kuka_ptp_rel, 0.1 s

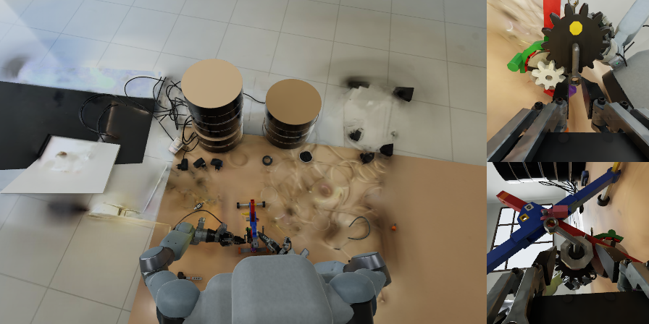R joints -46 55 -75 65 145 19 -66, 278 -32 120, 69 72 -6, -5 -3 -100, 53. L joints 39 -62 47 -35 -63 -14 80, 253 45 91, -18 -97 -17, -72 2 69, 16. Camera 66 52 1517, 40 -2 -92, -5 -100 0

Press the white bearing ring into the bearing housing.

L: PTP_REL {A1 -0.01, A2 -0.08, A3 -0.01, A4 0.21, A5 -0.01, A6 -0.05, A7 0.13}
L: GRIP(0.0)
